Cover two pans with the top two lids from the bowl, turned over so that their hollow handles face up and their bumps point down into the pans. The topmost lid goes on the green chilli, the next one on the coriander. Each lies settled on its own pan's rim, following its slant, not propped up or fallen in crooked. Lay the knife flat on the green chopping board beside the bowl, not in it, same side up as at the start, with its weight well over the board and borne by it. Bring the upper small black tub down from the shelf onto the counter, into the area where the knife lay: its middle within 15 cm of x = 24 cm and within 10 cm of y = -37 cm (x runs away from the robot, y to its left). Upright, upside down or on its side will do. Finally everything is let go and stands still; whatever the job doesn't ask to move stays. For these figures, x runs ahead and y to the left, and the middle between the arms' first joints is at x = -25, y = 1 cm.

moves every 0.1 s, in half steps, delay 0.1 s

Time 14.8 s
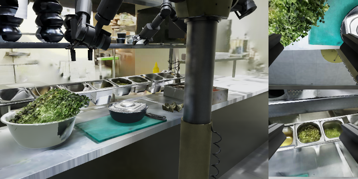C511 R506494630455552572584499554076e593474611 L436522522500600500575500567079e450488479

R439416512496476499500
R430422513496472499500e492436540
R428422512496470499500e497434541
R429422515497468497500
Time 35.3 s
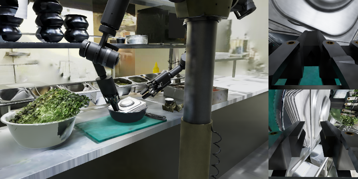C511 R513577576421551466463416460023e611474633 L477590546530592527587486453000e460505453

R477514499493502511500
R475512500493502511500
R478510492495500510500
R480506479494498508500
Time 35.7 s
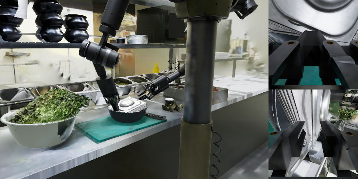C511 R508580577416542466469411466023e614484627 L477590546530592527587486453000e459505453

R480504477496498508500
R484504482497500505500
R486494484
R484486482 L500498500
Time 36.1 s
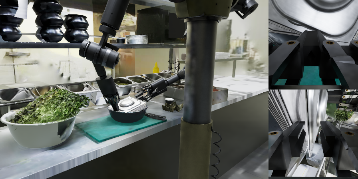C511 R505581573415538465473409468023e612488622 L477590546530592527587486453000e459505453

R482484483
R485484486 L500498500
R490488491500500500477e507504502 L500496500
R497494497500500500477e511506503 L500494500
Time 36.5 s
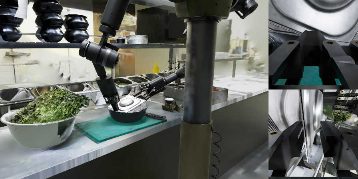C511 R501577570415538464473409468018e611487621 L477590546529592527587486453000e459505453

R498498501500500500487 L500492500
L502492499
R514464516498504501500 L497468491
R528426533496510499500 L489444480
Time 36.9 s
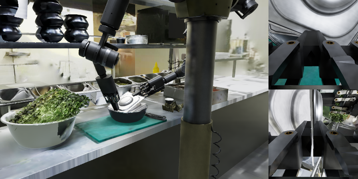C511 R501575569414537464474409469002e613487623 L476587546529592527587486453000e459504452

R524422553489524497498 L488436477
R516428554482534498498 L488436477
R513434552482538496498 L488436477
R513434552484536497498 L487438475
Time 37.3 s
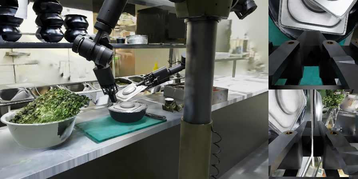C511 R506560579410536477468407481002e620480634 L474574541529592527587486453000e454501448

R513434551484536497498 L490438476
R513434552484536497498 L488436477
R515434550484536497498 L488434477
R515434550485536499498 L488436477
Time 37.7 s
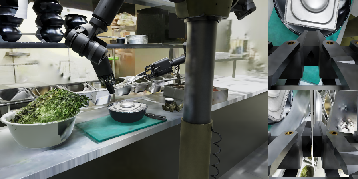C511 R509546588407537497463407501002e621473639 L472561536529592527587486453000e449496444

R508462529491520499498 L493464485
R501488510 L496490495
hold
Le510512505
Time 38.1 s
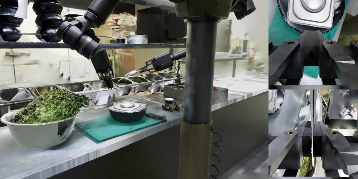C511 R510539594408538507463408511002e621471640 L470555534529592527587486453000e444490442

Le517520507
Le520524508
Le520522508
Le520522508
R497500499496502501498e501506497
R494502496485506501498e505514496
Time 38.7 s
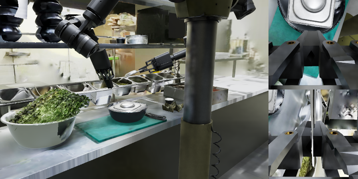C511 R510539594408537507463408511002e621472640 L470555534529592527587486453000e443489442

R487504494473512501498e510520492
R481506494460518501498e513530489 Le508508504
R477506493448522501498e518538485 Le509512503
R473504496435526503498e524544484 Le510512505
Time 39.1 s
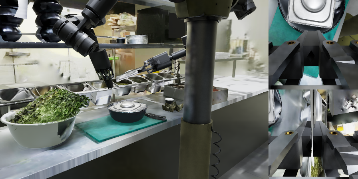C511 R507539592408539507466413536002e623476638 L470555534529592527587486453000e442487441

R470504504425532504498e527548478 Le510512505
R467504513419538504498e529552473 Le510514505
R467502526413540506498e534556470 Le512514504
R469500540408544510498e538554468 Le512516504
